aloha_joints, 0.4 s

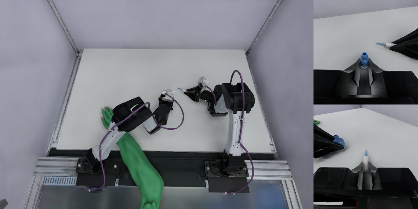R joints 2 135 48 78 -57 -5, 436 -145 16, 50 87 -6, 87 -50 -1, 16. L joints -54 134 55 75 -42 -1, 396 -33 29, 98 -20 -5, -20 -98 -4, 20. Camera -176 12 933, 49 2 -87, 2 -100 -1
[-0.934, 2.346, 0.964, 1.312, -0.733, -0.024, 0.23, 0.040, 2.353, 0.844, 1.369, -1.001, -0.095, 0.18]

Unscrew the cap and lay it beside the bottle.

[-0.925, 2.352, 0.961, 1.339, -0.723, -0.034, 0.50, 0.037, 2.358, 0.838, 1.385, -1.014, -0.086, 0.46]
